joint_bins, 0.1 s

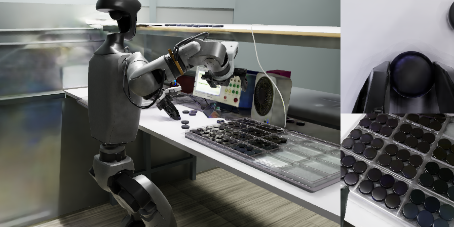R joints 47 -67 -80 -2 44 41 83, 162 -352 208, 70 37 -61, 46 -89 -2, 82. L joints -34 52 -29 -24 -54 64 -9, 287 61 11, 41 -54 -73, -79 -62 2, 29. Camera -549 -1061 390, 56 79 -25, 81 -58 0

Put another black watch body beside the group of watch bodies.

128 128 128 128 128 128 128 255 124 128 133 126 121 137 130 56
